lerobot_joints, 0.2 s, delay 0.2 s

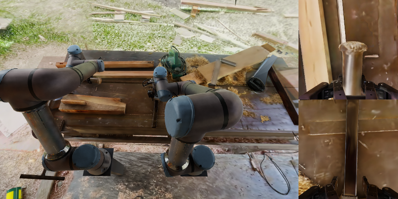R joints 100 -78 124 -136 -90 16, 430 -79 31, 0 0 -100, 10 99 0, 56. L joints 92 -63 100 -127 -90 -79, 598 448 34, 0 0 -100, -99 13 0, 41. Camera -109 -12 970, 50 -1 -87, 0 -100 1
{"right_j1.pos": 99.8, "right_j2.pos": -77.8, "right_j3.pos": 124.0, "right_j4.pos": -135.7, "right_j5.pos": -89.7, "right_j6.pos": 16.4, "right_grip.pos": 64, "left_j1.pos": 92.5, "left_j2.pos": -62.5, "left_j3.pos": 100.4, "left_j4.pos": -127.3, "left_j5.pos": -90.3, "left_j6.pos": -79.4, "left_grip.pos": 47}

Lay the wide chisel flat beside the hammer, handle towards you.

{"right_j1.pos": 94.8, "right_j2.pos": -94.1, "right_j3.pos": 123.5, "right_j4.pos": -124.3, "right_j5.pos": -90.2, "right_j6.pos": 8.8, "right_grip.pos": 64, "left_j1.pos": 89.9, "left_j2.pos": -71.1, "left_j3.pos": 101.3, "left_j4.pos": -119.5, "left_j5.pos": -90.3, "left_j6.pos": -69.5, "left_grip.pos": 1}
